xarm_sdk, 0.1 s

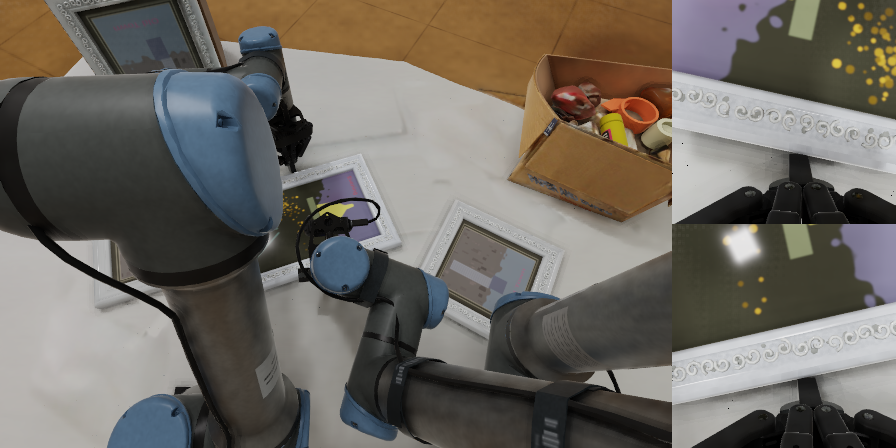R 293 28 20, 26 9 -96, 13 -99 -5, 0. L 566 125 20, -26 -9 -96, -51 86 6, 0. Camera 72 0 745, 43 2 -91, 1 -100 -1
right.set_servo_cartesian([293.0, 28.2, 19.8, -176.8, -15.3, 6.7])
right.set_gripper_position(0)
left.set_servo_cartesian([566.4, 124.7, 20.2, 176.7, -15.5, -148.3])
left.set_gripper_position(2)

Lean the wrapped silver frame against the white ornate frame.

right.set_servo_cartesian([294.8, 29.1, 40.1, -178.2, -15.9, 7.4])
left.set_servo_cartesian([564.2, 123.0, 38.8, 178.0, -15.8, -148.6])
left.set_gripper_position(1)
